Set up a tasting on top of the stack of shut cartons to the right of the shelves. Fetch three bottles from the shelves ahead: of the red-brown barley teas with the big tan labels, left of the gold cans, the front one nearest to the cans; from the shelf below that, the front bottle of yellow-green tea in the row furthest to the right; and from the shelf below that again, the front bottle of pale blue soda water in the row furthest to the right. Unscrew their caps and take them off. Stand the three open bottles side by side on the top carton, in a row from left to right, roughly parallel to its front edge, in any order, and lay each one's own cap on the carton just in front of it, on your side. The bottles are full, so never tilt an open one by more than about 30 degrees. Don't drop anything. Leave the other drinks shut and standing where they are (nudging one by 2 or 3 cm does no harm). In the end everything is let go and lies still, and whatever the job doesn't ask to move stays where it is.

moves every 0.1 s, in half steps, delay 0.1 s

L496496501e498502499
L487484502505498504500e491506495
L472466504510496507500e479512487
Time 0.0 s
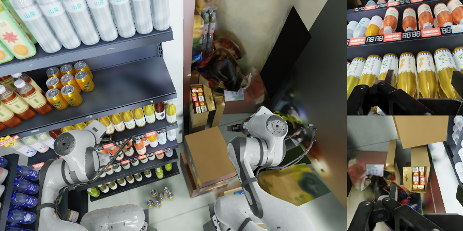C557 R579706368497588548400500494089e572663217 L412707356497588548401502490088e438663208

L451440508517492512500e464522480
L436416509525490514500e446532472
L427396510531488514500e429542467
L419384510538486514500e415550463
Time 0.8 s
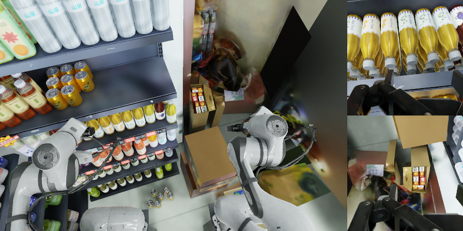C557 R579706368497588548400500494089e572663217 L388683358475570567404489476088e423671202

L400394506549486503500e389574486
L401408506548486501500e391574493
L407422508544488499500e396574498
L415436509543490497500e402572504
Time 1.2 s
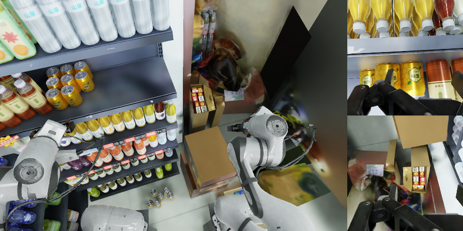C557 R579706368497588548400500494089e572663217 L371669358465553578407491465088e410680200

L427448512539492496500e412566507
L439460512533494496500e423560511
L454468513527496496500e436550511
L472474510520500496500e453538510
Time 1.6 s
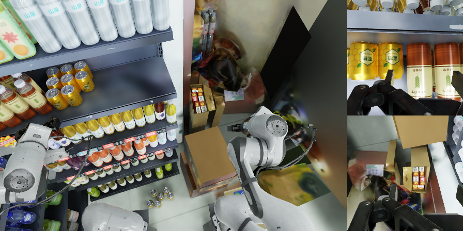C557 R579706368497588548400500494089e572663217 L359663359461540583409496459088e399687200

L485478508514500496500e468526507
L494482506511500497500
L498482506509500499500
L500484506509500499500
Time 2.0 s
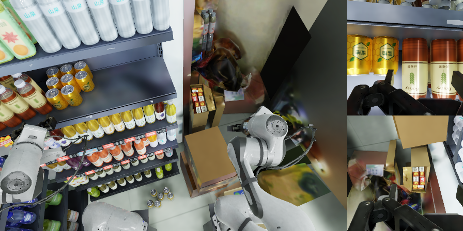C557 R579706368497588548400500494089e572663217 L356662360461537584409499458088e396690201

L500486506507502498500
L501486504507502498500
L501488504507502498500
L499492504
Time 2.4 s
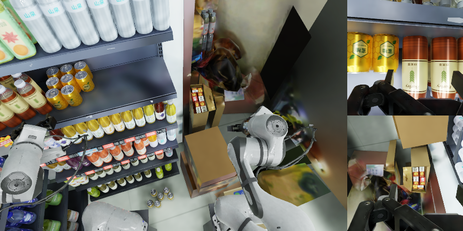C557 R579706368497588548400500494089e572663217 L356661360461535585409500458088e395691201

L499496502
hold
hold
hold
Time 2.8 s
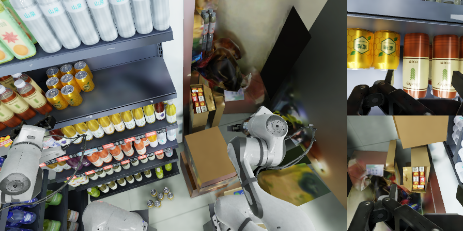C557 R579706368497588548400500494089e572663217 L356660360462534586409502459088e393692201

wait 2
R502510501498498499500 L499500504497496501500
R504520501494498498500 L498498508497492501500
R509548505486494498500 L497492522497480501500
R514572509480490496500 L497488537497470501500
R514562509482492496500 L497490535496474501500
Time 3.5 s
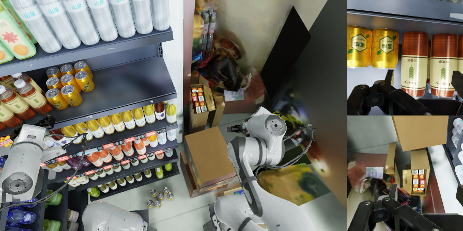C557 R579709368497589545400500493089e572661219 L356660361459533585410503455088e394690202

R517568514480490496500 L494490540493470502500
R520574517480488496500 L487490542493464502500
R522582517478486495500 L481488540494460500500
R523590520477486495500 L480488544493456502500
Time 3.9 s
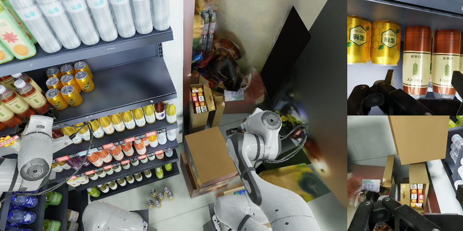C557 R580720368496594535401500489089e573655226 L357658367449532580416503445088e396680206

R522594522475486494500 L480486544493454502500
R522594524475484494500 L477488545493454502500
R522594524475484494500 L472490548493454502500
R525592527475484494500 L468490548493454502500
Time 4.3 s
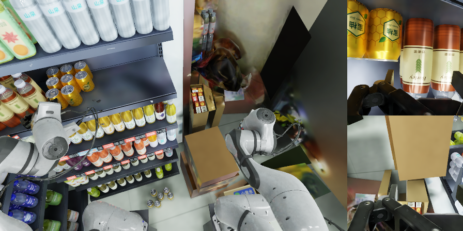C557 R582735369496598522401500484089e574647237 L356655373436533569428504431088e401666214

R524586529475486494500 L465492550493456502500
R526586529475486492500 L447502554495466503500
R528586532475484492500 L431512558495476503500
R523562528481488494500 L439516541495484503500
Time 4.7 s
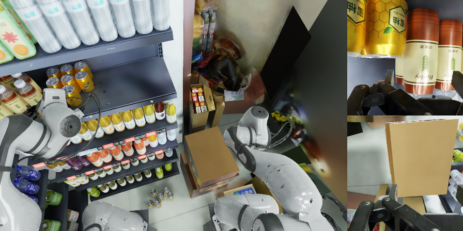C557 R584749370497600508402499478089e575640252 L353654380425533557440503420088e405654225

R521544528487490496500 L442518536496490501500
R519530525490492497500 L449516534498494499500
R516514522495494496500 L454514532
R513506519 L459514529
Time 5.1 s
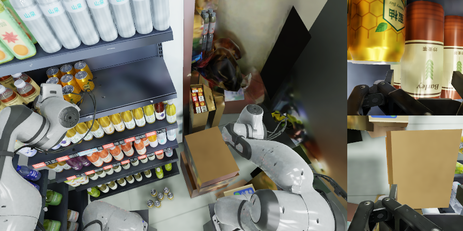C557 R586758371498600500403498475089e575637265 L345656385422534553444502417088e406649233

R509498518 L472510523
R510494516 L482508515
R508494513 L490506512
R508494513 L491506508
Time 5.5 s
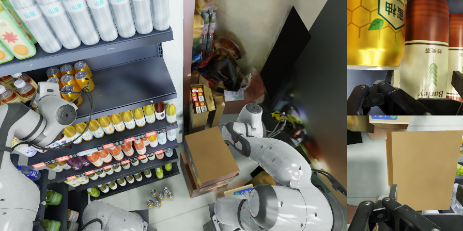C557 R586758372499600498403498474089e575637268 L341657387422534553444502417088e406648236

R507496511 L492506506498498499460
R506498508 L492506506498498499460
R503500505 L494506505498498499460
L496506505498500499460
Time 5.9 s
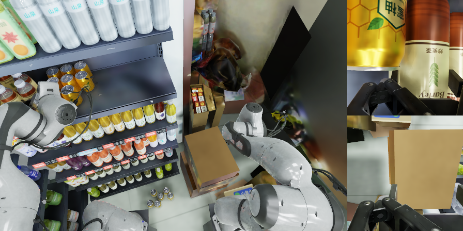C557 R587758374499600499404499473089e576637268 L341657388422534552445501417070e406647236

L499504504498500499460
L498504499498500499460
L498504499498500499460
L499504497498500499460
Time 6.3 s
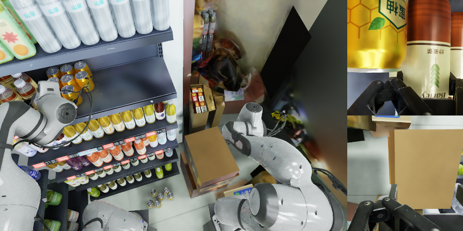C557 R587758374500600499404499473089e576637268 L340657388422534552445501417062e406647237

L499504497
L499504497
L499504497
L501504498
L501492498
L501482498
L512474470498506499490
L522468444500512500490
L526468439500512500490
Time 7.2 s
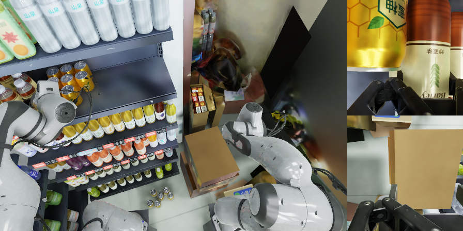C557 R587758374500600499404499473089e576637268 L340657388422535552444501417062e406647236

L537466417502520501490
L547466404503526503490
L557464394505532504490
L549464411507526504490
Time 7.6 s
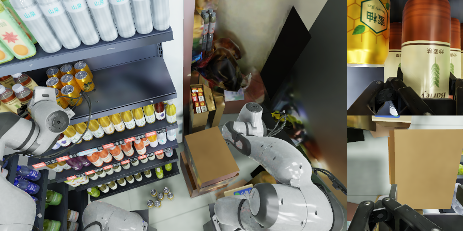C557 R587758374500600499404499473089e576637268 L343657380427537557438500421062e405653227

L554466408507530504490
L557468413506534506490
L558468416505536506490
L550468430506528506490
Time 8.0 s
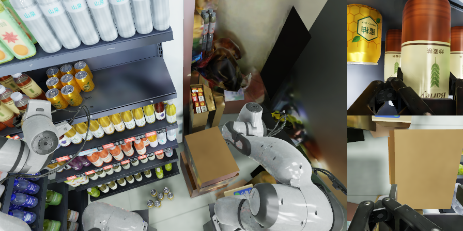C557 R587758374500600499404499473089e576637268 L348656369436538567428501430062e403665214

L543468436506524506490
L540470446506522506490
L539470451506522506490
L535470455506520506490
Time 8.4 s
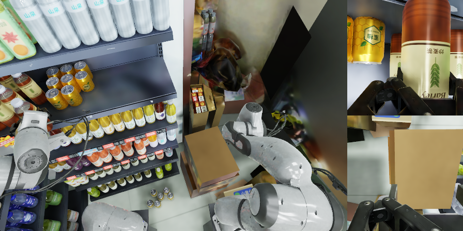C557 R587758374500600499404499473089e576637268 L352656362444538573421501439062e401675206

L530470457506516506490
L527472460506514506490
L524474464506512506490
L524476466506512506490
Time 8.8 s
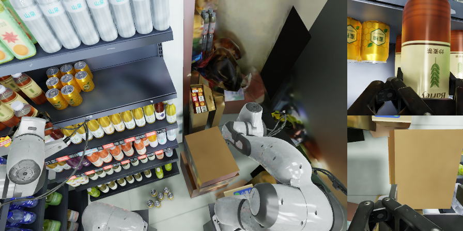C557 R587758374500600499404499473089e576637268 L355655358449537578417502444062e400682202

L522476463505512506490
L519474468505508506490e513534479
L515474471505506506490e514524481
L514476477505504506490
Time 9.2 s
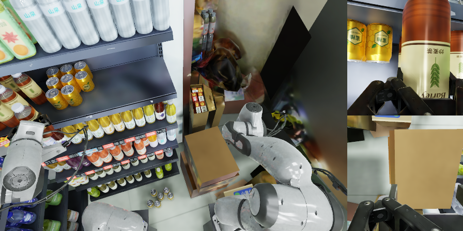C557 R587758374500600499404499473089e576637268 L356655356453537580414502448062e400686201

L512474481505502506490
L514472483506502506490
L514472483506502506490
L513474485506502506490
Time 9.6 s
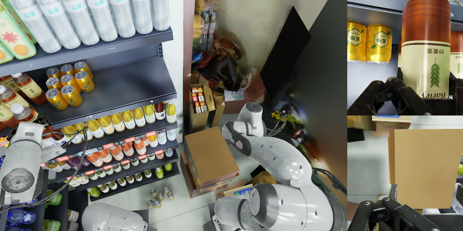C557 R587758374500600499404499473089e576637268 L356655355453537580414502449062e401686200

L511482487
L507490492
L503498497
hold
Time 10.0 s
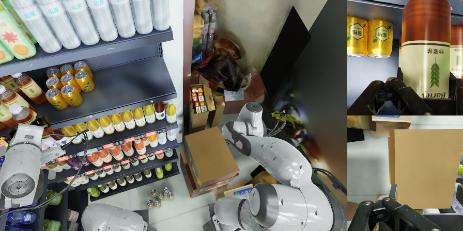C557 R587758374500600499404499473089e576637268 L358652353452534581414501449062e402688199

L501502504
L499500504
L499500504
L499500504
L508502507
L520506510498502499490
L547516517498504499490
L571522522500506500490
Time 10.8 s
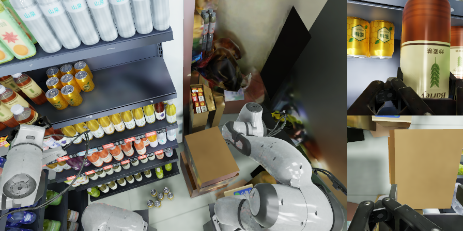C557 R587758374500600499404499473089e576637268 L359653354453534582413501450062e402688199

L571522522
L577526522501506496490e518490495
L579526521501504496490e520490496
L584528520501504496490
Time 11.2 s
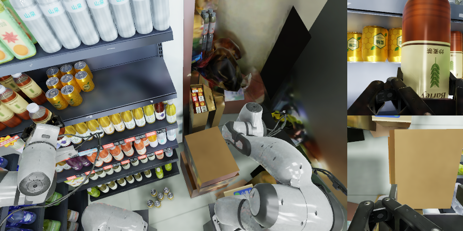C557 R587758374500600499404499473089e576637268 L370656357457534584411499455061e403688198

L563524514
L562524516501500496490
L566526517503502497490
L576528520503502497490
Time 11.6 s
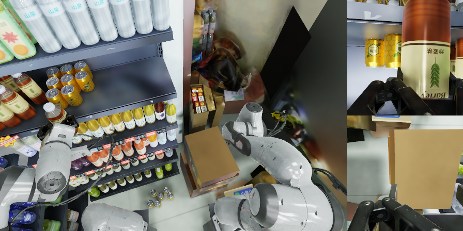C557 R587758374500600499404499473089e576637268 L382660360460534585409499458061e404687198

L560524517
L562524518501500496490
L565524521501502496490
L576526524501504496490
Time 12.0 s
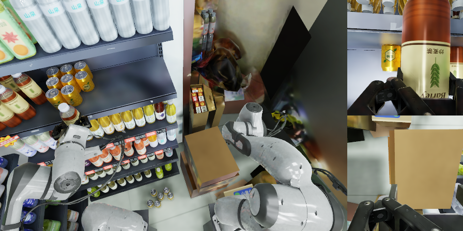C557 R587758374500600499404499473089e576637268 L393664362463534587408499461061e405686198

L560522521
L564524524501502496490
L567526526501502496490
L578530527501504496490
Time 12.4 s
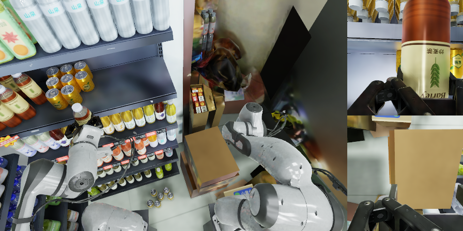C557 R587758374500600499404499473089e576637268 L404668365467534588406500465061e405684199

L562524524
L562526524501502498490
L564528524
L572532525503502499490
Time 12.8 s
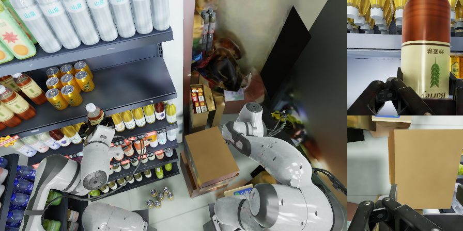C557 R587758374500600499404499473089e576637268 L415673368470535589405500468061e406680201

L556524522
L555528524503502499490
L557530525e495458530
L565534525504502499490
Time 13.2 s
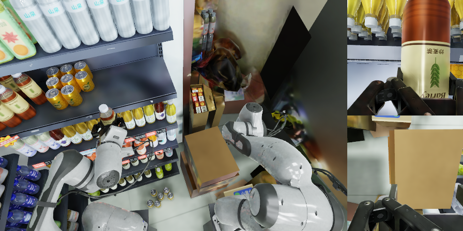C557 R587758374500600499404499473089e576637268 L426679370474535590404501472061e407675203

L553526523
R500500506 L553530523504502501490
R498500514 L555532524504500501490
R497502522 L563538526504502499490
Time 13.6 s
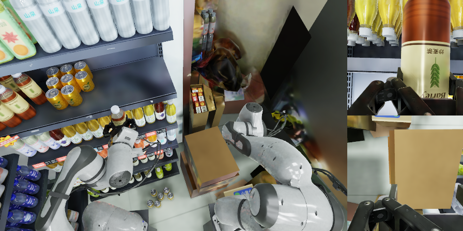C557 R587758374500600499404499473089e576637268 L436685373477535591403500475061e407670207

R497502524 L550530522
R492502546500500500495 L549534524503500499490
R489506568500500500495 L551536525504500499490
R485508586499500502495 L559540527504502499490
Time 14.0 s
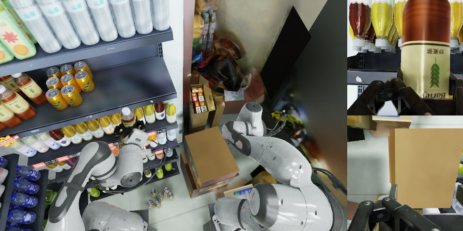C557 R587757375500600500404500472087e575636269 L446692375480536591402500478061e409664212

R486512577 L547530523e510452549
R484516589497500501496 L547534525504500499490e512450554
R482518601 L550532528504500499490
R478518615 L555534530506500500490
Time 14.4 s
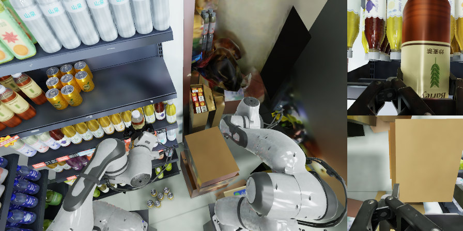C557 R586757384499600500404499473082e575636278 L455700376483537591402500482061e411657218

R481518599 L543522529506500500490
R482520601498498499495 L547526532508500501490
R483522606498500499495 L548528534508500501490
R480520615 L556534537508500501490
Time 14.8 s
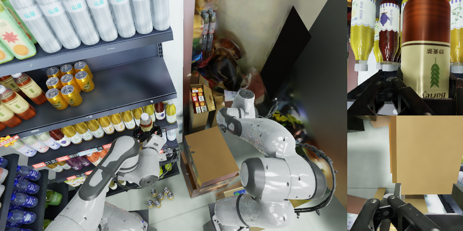C557 R583758395500600500404500473077e573637289 L464708377486538592401500485061e414651225

R483520600 L543522535508498501490
R483520593 L545524537509498499490
R482520589 L549524539511498499490
R482518591 L554530540511498499490
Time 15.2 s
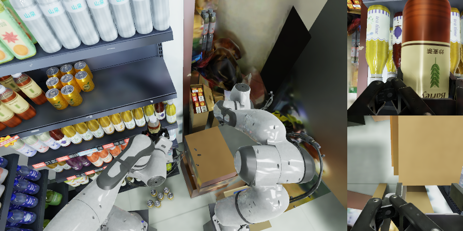C557 R581759407500600501404500473075e571639300 L472717379489539592401500488061e419645235

R485518575 L545520537511498499490
R485518560493498502495 L549522539511500499490
R487516546493498502495 L552524542513500500490
R487514540493498502500 L558530542513500500490
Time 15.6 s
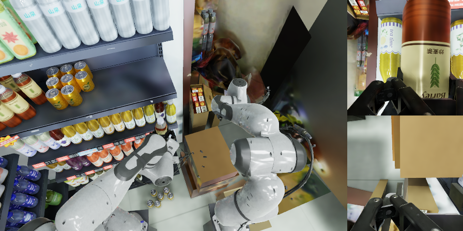C557 R580760416500600502404501473072e570641307 L481725381492539592400500491061e423640245

R488512532493498502500 L547520538513500500490
R488510524493524502500 L550524539513500500490
R491510516495552503500 L554526542513500498490
R492510512495572503500 L559532544513502498490
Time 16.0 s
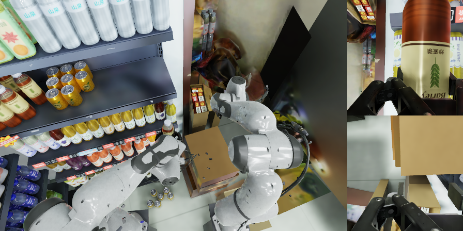C557 R580760420500600502402500479070e570642310 L489732382494540592400499493061e430637256

R493510510495560503500 L550520541513502498490
R493510510495564503500 L552524542513502498490
R494510511495572503500 L556526543513502498490
R494510511493582502500 L561532545516502497490
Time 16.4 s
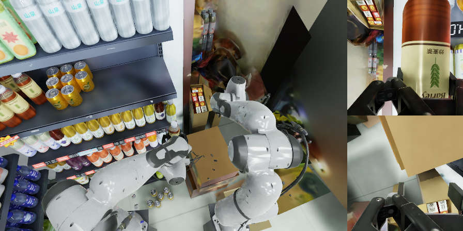C557 R580760419499600502401499513070e570642310 L498740384496540592400499496061e436636267

R494512511493564502500 L550520541514502496490
R494512511493566502500 L554526542514502496490
R495512509493572502500 L557526545514504496490
R495512509494582500500 L565530548516504497490
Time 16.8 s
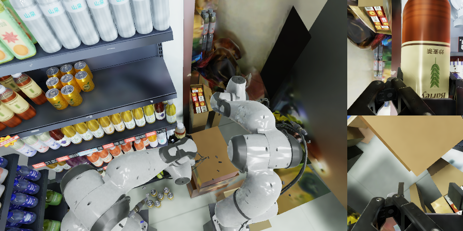C557 R580760419499600503412498548070e569643311 L506748386499540592400499499061e444637277

R493510508494564500500 L551520544514504496490
R493510508494566500500 L555526545514504496490
R495510509495572503500 L557528545514504496490
R495510509495582503500 L564532550514506496490
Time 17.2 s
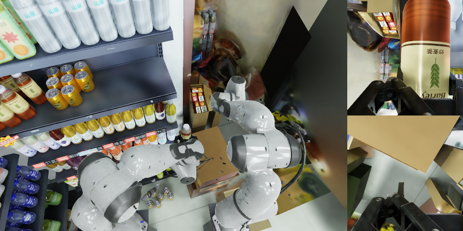C557 R579760419500600503436498576070e569643311 L515756389502540592400499502061e451640287

R495510509493564502500 L551520544514504496490
R495512509494566500500 L554524547514506496490
R495512509494572500500 L558526548514506494490
R495512509493582502500 L564530550514508494490
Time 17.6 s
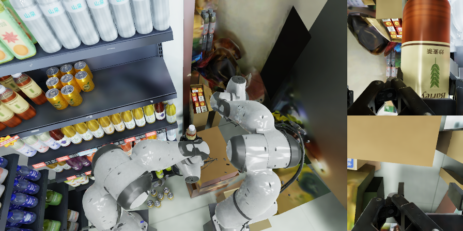C557 R579760418500600503467497594070e568643311 L523764392505540591400499506061e457645296

R495510509493564502500 L552520546514504494490
R495510509495566503500 L554524547514506494490
R496510507494572500500 L558528550514506494490
R494510506494582500500 L565532554514508494490
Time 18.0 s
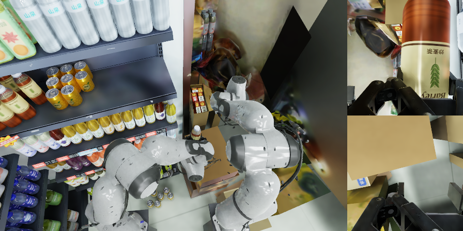C557 R579760418500600503504497600070e568643311 L532772395509540591401499510061e463650303

R494510506494564500500 L552522548514506494490
R494510506493566502500 L553524551514508494490e524552556
R494510506495572503500 L556526554514508494490e524556558
R496510507495582503500 L563532558513510494490
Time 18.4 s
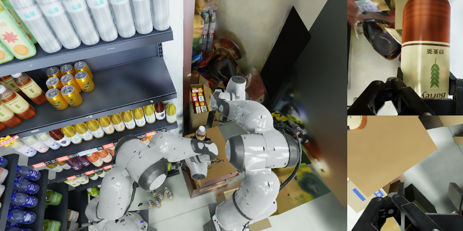C557 R579760418500600503539497592070e568643311 L540779398514540591401499515061e468657310

R494510506494564500500 L548522555513506494490
R494512506494540500500 L549526558512506495490
R494512506494520500500 L552528561512508495490
R494510506494510500500 L562532564512510495490e512572561
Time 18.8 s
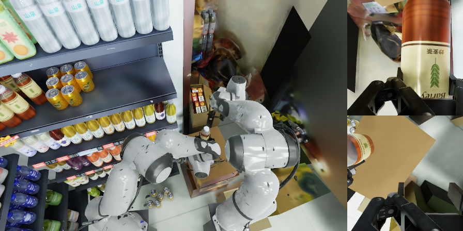C557 R578760418501600503565497576070e567643311 L549787402518539590402500520061e472665317

R496510507494504500500 L549524556512510495490e502562553
R496510507496502501500 L549528558511510497490
R495508509 L549532564511510497490
R498506508 L558536567511512497490
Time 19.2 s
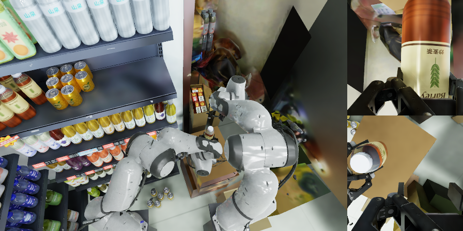C557 R578761418500600502567498574070e567643312 L557794406524539589403501525061e474674324

R498504506 L551526558509510499490
R499506502 L553532557509510499490e504576541
R500512500 L559534559509512499490e504582539
R501516498 L567540561509514499490
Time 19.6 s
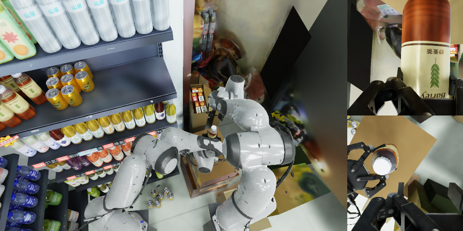C557 R577762419501600501567499574070e566644314 L564801412528538588405501530061e477684329

R501514498 L549532556507512498490
R503534499 L551536558507512498490
R502556501 L556538560507512498490
R501560503 L553530557509512499490
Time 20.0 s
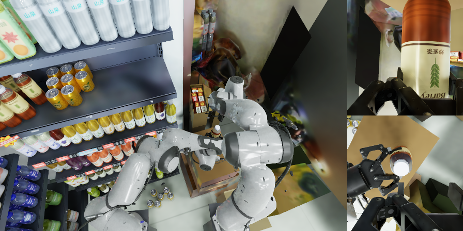C557 R577765419500600499568501573070e565645316 L572808416534538586407501536061e478695332

R503578503 L545522550509508499490
R501586503506496500500 L537514541509508499490
R500588500506494500500 L531506533509506497490
R501570498506494502500 L524496529509506497490
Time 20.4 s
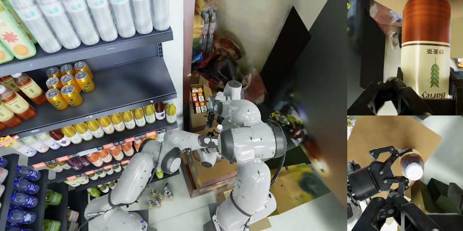C557 R577775419501600498569501572070e563648321 L577814420537538585408501539061e480705334

R503560499506494502500 L517490524509504499490
R504548499508494502500 L512486523509504499490e513510492
R504542501508494502500 L508484519509502499490e511504491
R503536499508494502500 L505482518509502499490
